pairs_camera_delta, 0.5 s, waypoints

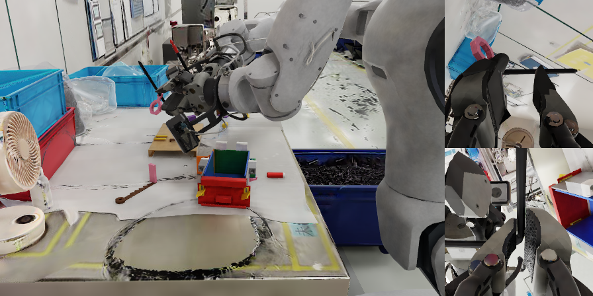R -49 -89 842, -36 73 -59, 40 69 61, 6. L -118 -109 793, -85 -2 53, -37 -68 -63, 18. Camera 400, 0 -93 -38

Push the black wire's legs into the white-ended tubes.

R: position x=+0 y=+0 z=+0 rotation rx=+0.0 ry=+0.1 rz=-0.1 grip=-6 | L: position x=+6 y=+36 z=-89 rotation rx=+0.6 ry=-0.6 rz=-0.7 grip=+1
